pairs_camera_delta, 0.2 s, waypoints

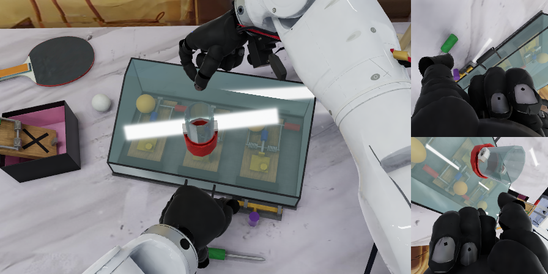R -10 -99 648, -35 87 35, 18 43 -89, 36, tips -60 -108 191, -49 -154 203, -50 -116 104, -25 -109 113, -14 -107 107. L -6 143 596, 13 43 89, 26 -88 39, 49, tips -31 106 213, -16 160 215, -23 116 122, -2 109 119, 11 106 111. Camera 698, -4 -48 -88

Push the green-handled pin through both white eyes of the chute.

R: grip=+4 thumb thumb_x=+0 thumb_y=+0 thumb_z=+0 index index_x=+0 index_y=+1 index_z=+0 middle middle_x=+0 middle_y=+0 middle_z=+0 ring ring_x=+0 ring_y=+0 ring_z=+0 | L: position x=-1 y=+8 z=+0 rotation rx=-1.8 ry=+0.1 rz=-3.0 grip=-1 little little_x=+0 little_y=+0 little_z=+0
